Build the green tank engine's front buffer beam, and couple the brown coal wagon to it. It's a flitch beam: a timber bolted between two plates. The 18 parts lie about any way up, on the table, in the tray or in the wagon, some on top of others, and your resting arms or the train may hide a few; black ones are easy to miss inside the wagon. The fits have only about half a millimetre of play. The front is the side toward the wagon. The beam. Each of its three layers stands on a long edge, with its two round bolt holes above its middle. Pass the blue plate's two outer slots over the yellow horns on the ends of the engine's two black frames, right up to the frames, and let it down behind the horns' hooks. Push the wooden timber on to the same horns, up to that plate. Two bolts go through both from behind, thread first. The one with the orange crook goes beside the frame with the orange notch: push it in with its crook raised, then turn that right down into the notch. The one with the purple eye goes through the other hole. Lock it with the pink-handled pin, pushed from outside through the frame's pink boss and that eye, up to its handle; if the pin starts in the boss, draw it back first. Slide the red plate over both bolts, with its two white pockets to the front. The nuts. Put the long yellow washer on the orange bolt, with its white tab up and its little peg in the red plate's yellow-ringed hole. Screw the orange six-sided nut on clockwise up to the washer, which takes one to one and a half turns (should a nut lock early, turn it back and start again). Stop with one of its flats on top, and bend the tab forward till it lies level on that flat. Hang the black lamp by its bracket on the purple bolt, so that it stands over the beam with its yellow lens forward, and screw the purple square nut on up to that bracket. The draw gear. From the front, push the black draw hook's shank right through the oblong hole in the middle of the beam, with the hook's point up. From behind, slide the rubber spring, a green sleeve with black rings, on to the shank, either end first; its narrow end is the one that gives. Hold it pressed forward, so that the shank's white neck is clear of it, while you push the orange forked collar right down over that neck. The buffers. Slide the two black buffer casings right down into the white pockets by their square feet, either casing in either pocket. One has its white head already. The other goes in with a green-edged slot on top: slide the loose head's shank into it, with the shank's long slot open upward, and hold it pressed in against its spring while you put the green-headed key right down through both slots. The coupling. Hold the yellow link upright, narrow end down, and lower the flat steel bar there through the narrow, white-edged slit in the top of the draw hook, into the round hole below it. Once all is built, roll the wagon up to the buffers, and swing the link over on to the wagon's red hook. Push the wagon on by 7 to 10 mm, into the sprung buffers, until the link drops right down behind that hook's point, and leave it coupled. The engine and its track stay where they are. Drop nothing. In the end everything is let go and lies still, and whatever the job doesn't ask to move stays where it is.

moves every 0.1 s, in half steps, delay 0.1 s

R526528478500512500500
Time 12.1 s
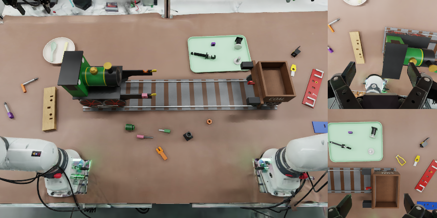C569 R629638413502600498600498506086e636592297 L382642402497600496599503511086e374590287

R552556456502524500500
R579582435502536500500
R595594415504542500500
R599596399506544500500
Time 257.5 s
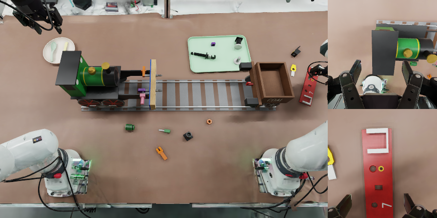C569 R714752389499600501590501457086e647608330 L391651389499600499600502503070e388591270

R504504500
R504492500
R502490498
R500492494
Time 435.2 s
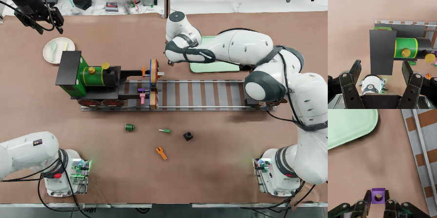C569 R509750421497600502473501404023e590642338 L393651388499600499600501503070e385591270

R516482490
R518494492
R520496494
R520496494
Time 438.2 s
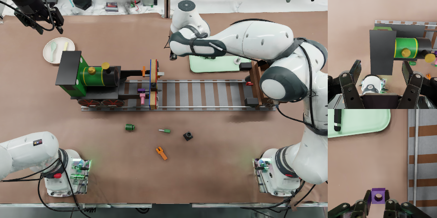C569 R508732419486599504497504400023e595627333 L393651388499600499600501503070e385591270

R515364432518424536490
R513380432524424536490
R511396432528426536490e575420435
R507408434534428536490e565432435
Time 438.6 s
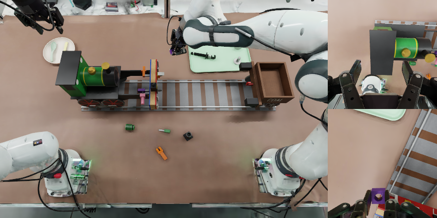C569 R508707409463593502538517409023e610610324 L393651388499600499600501503070e385591270

R507422436538430534490
R505430436542432534490
R503442438546434536490
R503448440550436536490
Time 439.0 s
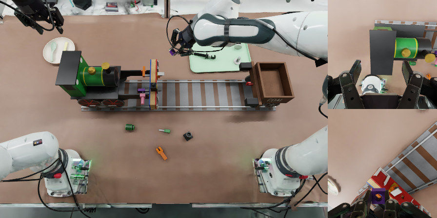C569 R508696400444583501562542434023e618601316 L393651388499600499600501503070e385591270

R503460442554440536490
R500468446554446532490
R498474460542460524490
R496480460544462524490
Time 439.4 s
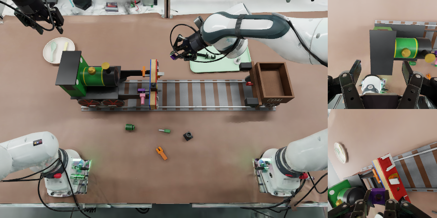C569 R509693391429570501566567467023e622597309 L393651388499600499600501503070e385591270

R490482458548460528490
R486488456552458532490
R488488466542466526490
R486490462546466528490
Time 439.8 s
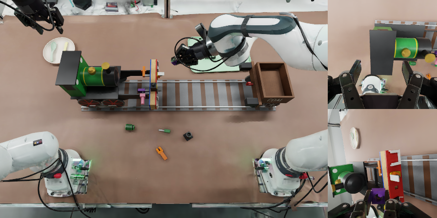C569 R510695385420560502560580496023e623595305 L393651388499600499600501503070e385591270

R482494458552464534490
R478498454558462539490
R480494462546468532490
R480504464550470534490
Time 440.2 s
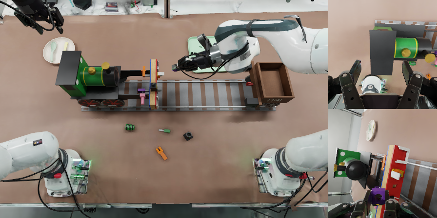C569 R510700378413549503548584526023e623595305 L393651388499600499600501503070e385591270

R474510466554470536490
R470504476544476532490
R468520476546478536490
R466528480552478540490
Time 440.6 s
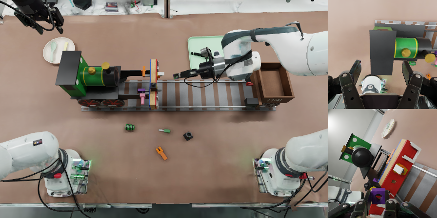C569 R511706371408538502533578553023e624596308 L393651388499600499600501503070e385591270

R466540480558478545490e505554610
R468550482558482545490e503570626
R464554488554486542490
R458556488552488540490
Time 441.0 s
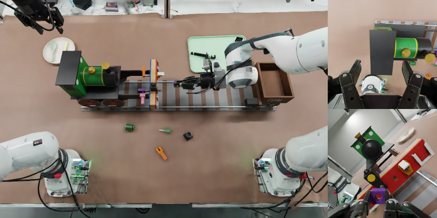C569 R512715366403523501515562577023e625602319 L393651388499600499600501503070e385591270

R446546492546490538490
R436538499540492536490
R420514511526496528490
R408496521516498522490e460560548
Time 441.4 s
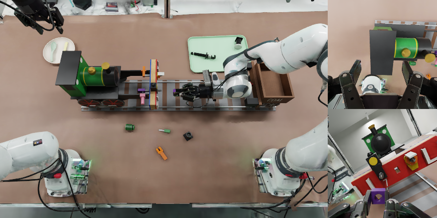C569 R510726360401510499504544590023e625612334 L393651388499600499600501503070e385591270

R420480525508498516490e464536524
R436470523504498512490
R452466522502498512490
R464466522500498510490
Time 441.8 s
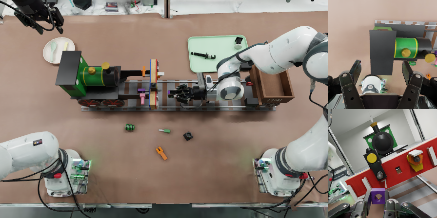C569 R503728361400507499502540592023e621618338 L393651388499600499600501503070e385591270

R472468522500500510490
R472470522500500510490
R472470520500500510490
R470468520500500510490
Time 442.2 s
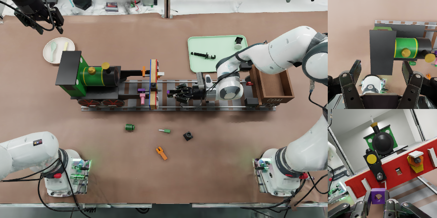C569 R503728361400507499502539592023e620618338 L393651388499600499600501503070e385591270

R470468520500500510490
R470468520500500510490
R470468518500498510490
R470468518500498510490
R474472516498498510490
R476476510498498508490
R478480508496498508490
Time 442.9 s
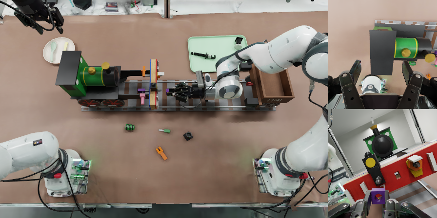C569 R502727362400505499502539592023e620618338 L393651388499600499600501503070e385591270

R478480506496498508490
R478480506496498508490
R478480506496498508490
R478480508496498508490
R478480508496498508490
R480484506496498506490
R482488506496498506490
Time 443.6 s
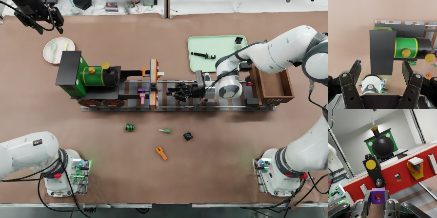C569 R501726363400504499501538592023e620618338 L393651388499600499600501503070e385591270

R484488504496498506490
R484488506496498506490
R484490506496498506490
R486490506496498504490
R486490506496498504490
R486490504496498504490
R486490504496498504490
R486490504496498504490
R486490504496498504490
R486490504496498504490
R486490504496498504490
R490494504
R494500502
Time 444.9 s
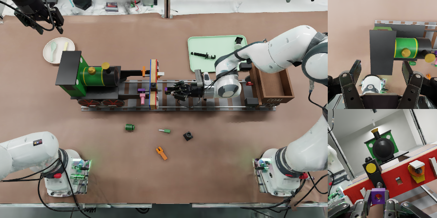C569 R500724363400503499500539592023e620618338 L393651388499600499600501503070e385591270

hold
R500504498
R502504496
R502502496
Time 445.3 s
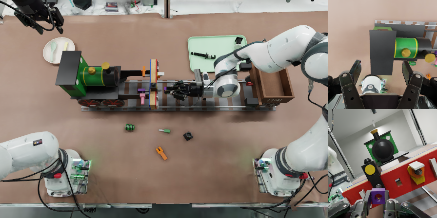C569 R499724364400502499500540592023e620618339 L393651388499600499600501503070e385591270

hold
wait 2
R496498498
R490496500498500500490
R490496502
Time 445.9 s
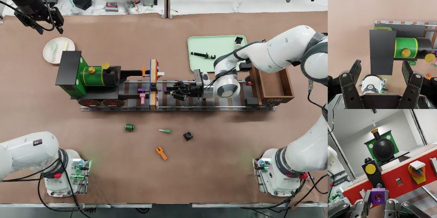C569 R499724363400502499500540592023e620619339 L393651388499600499600501503070e385591270

R488496504
R486496504
R488500504e482496492
R490502504e482496492
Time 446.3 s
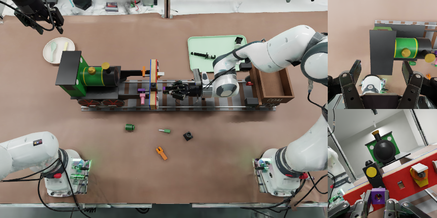C569 R497723363400501498499540591023e619619339 L393651388499600499600501503070e385591270

R494504504
R498504506
R500502510
R500502510
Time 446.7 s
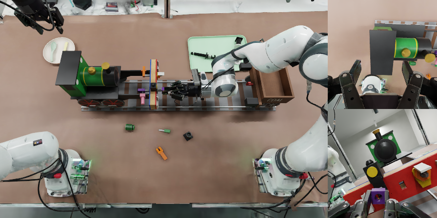C569 R496723363400502497498540591023e618619338 L393651388499600499600501503070e385591270

R502502510
R502502508
R502502508
R502502508
R496504508
R490504506
R484506506
R482506506
R486506506
R488506506
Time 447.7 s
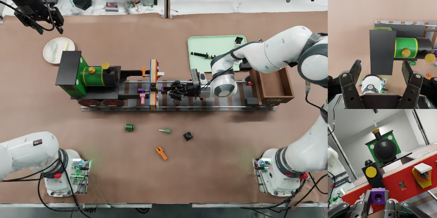C569 R495723363400502497498540591023e617619338 L393651388499600499600501503070e385591270

R492506506
R492504506
R492504506
R492504506
R492504506
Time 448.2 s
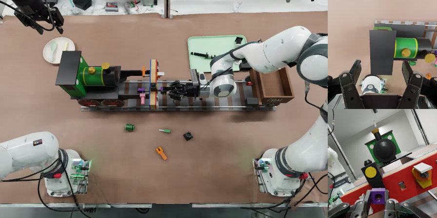C569 R495724363400502498499541591023e617619338 L393651388499600499600501503070e385591270

R494502504
R496502502
hold
hold
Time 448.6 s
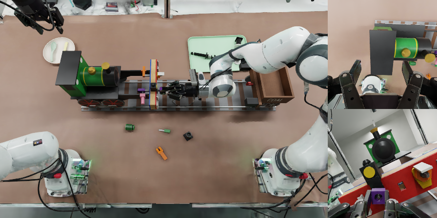C569 R494724363400502498499541591023e616619338 L393651388499600499600501503070e385591270

hold
R498500504464500500490
R494498504426500499490
R492498504396498499490
R490496504384498501490
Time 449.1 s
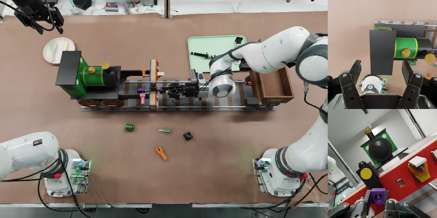C569 R494724363400503498500554584023e616619338 L393651388499600499600501503070e385591270

R488498504380498501490
R488498506378498503490e518526528
R488498506376498503490e516528528
R488498506376498503490
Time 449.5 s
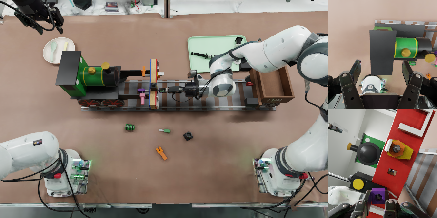C569 R494724363400502497501595530023e618621340 L393651388499600499600501503070e385591270

R486498506376498503490
R486498508376498503490
R486500508376498503490
R486500508376500503490
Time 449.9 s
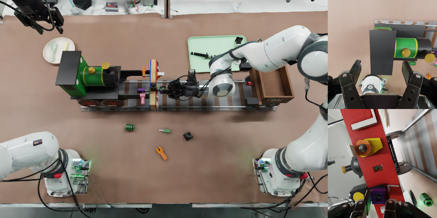C569 R494723363400500497501594466023e620622342 L393651388499600499600501503070e385591270

R486500508376500503490e520534530
R486500508376500503490e518532526
R486502508376498503490
R486502508376498501490
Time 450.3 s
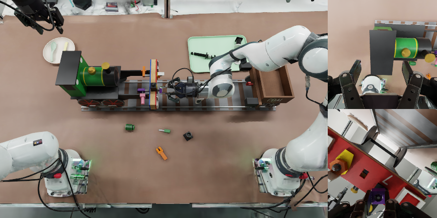C569 R493723363400498499500554416023e622625345 L393651388499600499600501503070e385591270

R486502508376500501490
R486502506376500501490
R486502506376500501490
R486502506376500501490e522530524
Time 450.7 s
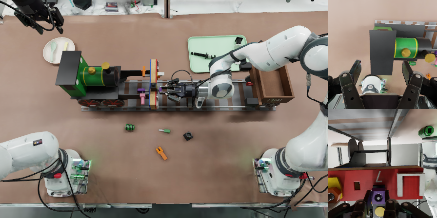C569 R493723364400497500500492400023e625627347 L393651388499600499600501503070e385591270

R486502506376500501490e520530522
R486502506376500501490
R486502504376500501490
R486502504376500501490
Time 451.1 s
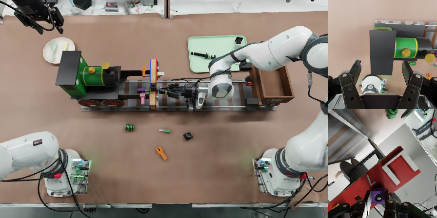C569 R493723364400498502500433425023e627629348 L393651388499600499600501503070e385591270

R486502504374500501490
R486500504374502501490e526530520
R486500504378500501490e524530518
R486500504382500501490
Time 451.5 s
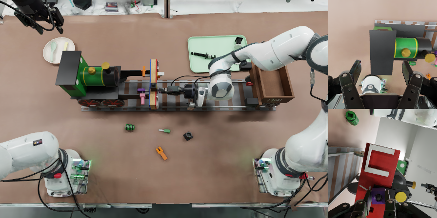C569 R493723364400499503500402481023e631631350 L393651388499600499600501503070e385591270

R486500504390500501490
R486498502398500501490
R486498504406500501490
R486498504412500501490
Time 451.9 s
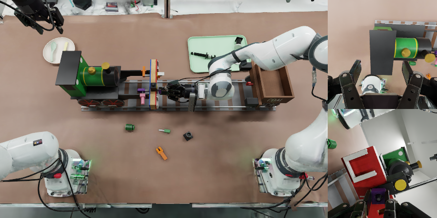C569 R492724364400502503500407537023e633633351 L393651388499600499600501503070e385591270

R486498504422500501490
R486498504428498503490e516530516
R488496504432498503490e514530514
R488496504434498503490
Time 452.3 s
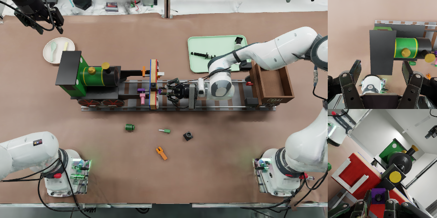C569 R492724364400503503500427569023e636635352 L393651388499600499600501503070e385591270

R488496504456498502490
R488496504476498502490
R488496504490498502490
R488496504
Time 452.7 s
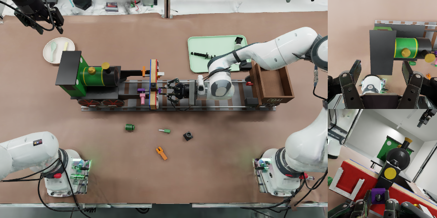C569 R492724364400503503501448586023e637636353 L393651388499600499600501503070e385591270

R488496504
R488496504
R488496504
R488496504
R488496504500496500531
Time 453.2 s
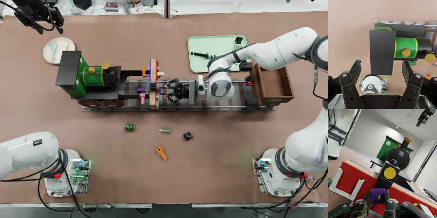C569 R492724364400503503501449586023e637637353 L393651388499600499600501503070e385591270

R488496504500496500531
R488496504500496500531
R490494502500496502524
R494492498500496502512
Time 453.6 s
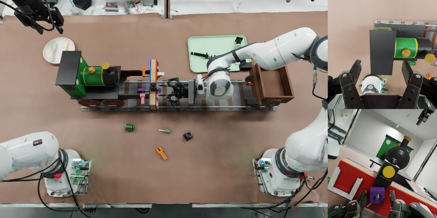C569 R491725365400503503501450586047e637637354 L393651388499600499600501503070e385591270

R500492496
R502492494
R504492494
R504490494
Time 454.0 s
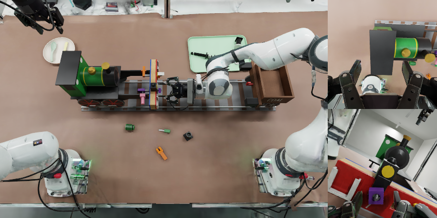C569 R490725365400503503501450587054e637639354 L393651388499600499600501503070e385591270

R504490494
R504490494
R504492492
R510492494542496504522
R516494498580494507522
R518494500612496507522
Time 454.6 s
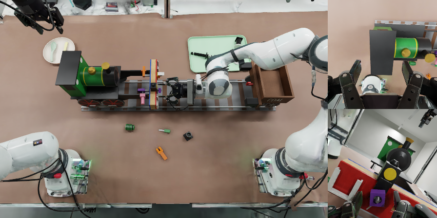C569 R490724364400502501499443582060e637639354 L393651388499600499600501503070e385591270

R518498500626498505511
R514498496632498501500e460448474
R510494492636498499500e450438466
R508488492638498497500
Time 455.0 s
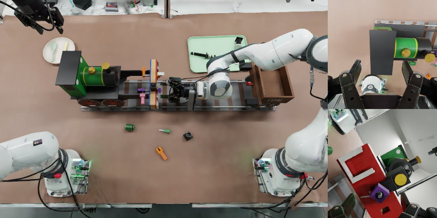C569 R491725365400498501502407536076e635639354 L393651388499600499600501503070e385591270

R506484494640498497500
R508480500640500497500
R510482504640502497500
R510484506638504499500
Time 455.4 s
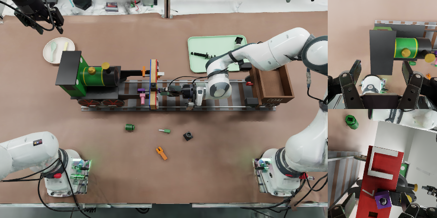C569 R491726363400499498502405468076e630635352 L393651388499600499600501503070e385591270

R512484506638504499500
R512484504638506501500e450438452
R512484504638506501500e450440452
R514484502638504499500
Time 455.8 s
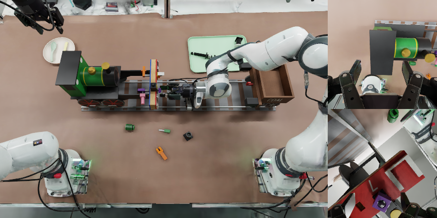C569 R490726364400499498502447415076e625631349 L393651388499600499600501503070e385591270

R514482502638504499500
R516478504638504499500
R518478506638506501500
R518480506638506501500
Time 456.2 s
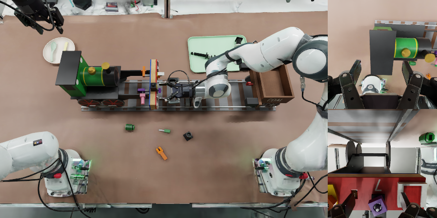C569 R490726363400500497503513401076e619627345 L393651388499600499600501503070e385591270

R520480504638506501500
R520482502634506501500
R520480502628504501500
R522478502620504501500e470456452
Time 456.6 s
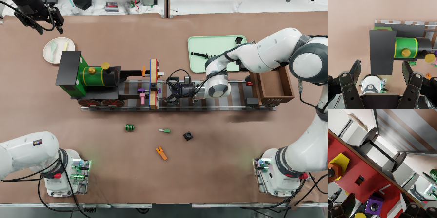C569 R489726363400500498502566425076e615626343 L393651388499600499600501503070e385591270

R522478504612506503500e472456454
R522476504602506503500
R520476502596506503500
R520476504590506501500
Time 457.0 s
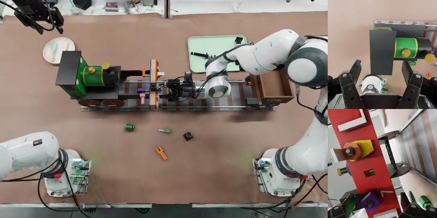C569 R489727363400500497500597478076e611624340 L393651388499600499600501503070e385591270

R522476506586506503500
R522476506580506503500
R522476506576506503500
R522476506572508503500
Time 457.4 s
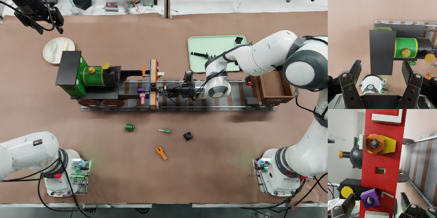C569 R489727363400500496500598518076e609623338 L393651388499600499600501503070e385591270

R522474506572508503500
R522474506552508502500
R522474506534506502500
R522474506518506502500
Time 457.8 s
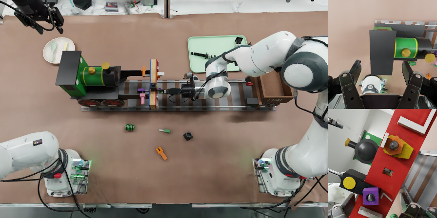C569 R489727363400500497499589545076e608622337 L393651388499600499600501503070e385591270

R524476508512506502500
R524476506510506502500
R524476506510506502500
R522476506510506502500
R522476504510506502500
R522476504510506502500
R522476504510506502500
R522476504510506502500
R522476504510506502500
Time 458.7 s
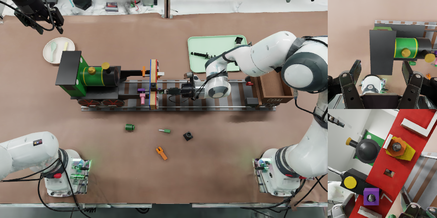C569 R489727363400500497499588547076e608621336 L393651388499600499600501503070e385591270

R520480504508506502500
R516484502506504500500
R508490500
R502496500
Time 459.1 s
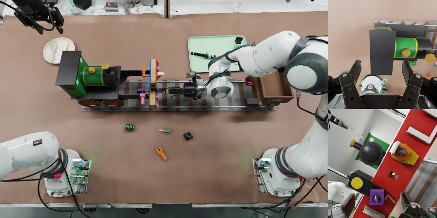C569 R492724363400500499499586550076e608619334 L393651388499600499600501503070e385591270

hold
hold
R498504502
R500504502
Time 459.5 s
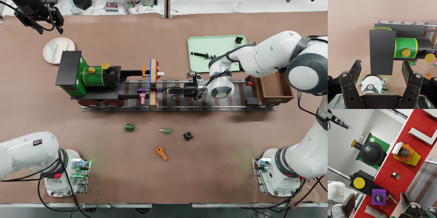C569 R492724363400500499499586551076e608618333 L393651388499600499600501503070e385591270

hold
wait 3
R498502502498500500460
R498502502498500500460
R498502502498500500460
